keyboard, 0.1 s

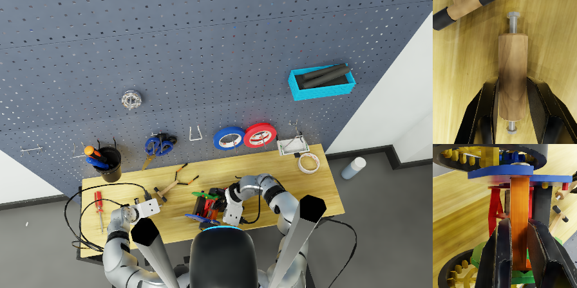R 9 1008 247, -57 79 -22, -82 -54 20, 13. L -244 1107 263, 23 91 34, 35 25 -90, 23. Camera 1128, 1 90 43, 100 -1 0

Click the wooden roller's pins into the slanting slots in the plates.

R> x13 L> x14
